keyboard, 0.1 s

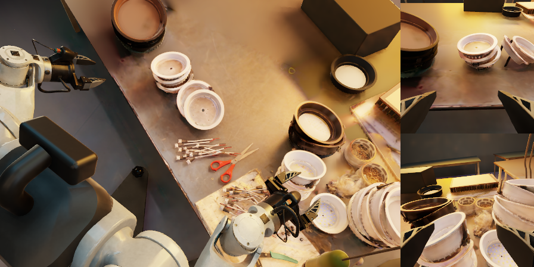R 282 831 268, 77 31 56, 55 10 -83, 80. L -346 851 675, 72 57 40, 49 -1 -87, 80. Camera 1019, 0 89 46, 100 0 0

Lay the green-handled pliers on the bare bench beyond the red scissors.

R> a1 f10 s9 e4 j2
